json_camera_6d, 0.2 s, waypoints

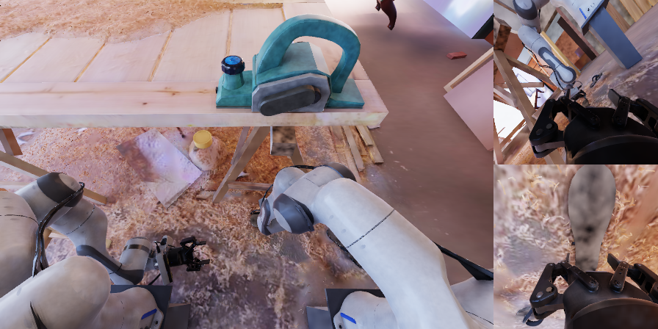R 186 289 1131, 12 49 86, -14 -85 50, 88. L -165 375 848, 99 -14 -1, 14 97 21, 88. Camera 1151, -1 -55 -84
{"right": {"position": [0.186, 0.289, 1.131], "rotation": [-0.983, 0.183, 0.029, -0.143, -0.851, 0.505], "gripper": 0.088}, "left": {"position": [-0.165, 0.375, 0.848], "rotation": [0.016, 0.207, -0.978, 0.143, 0.968, 0.207], "gripper": 0.088}}

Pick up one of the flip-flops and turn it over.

{"right": {"position": [0.190, 0.299, 1.153], "rotation": [-0.981, 0.193, 0.035, -0.152, -0.857, 0.492], "gripper": 0.088}, "left": {"position": [-0.165, 0.375, 0.846], "rotation": [0.015, 0.207, -0.978, 0.140, 0.968, 0.207], "gripper": 0.088}}
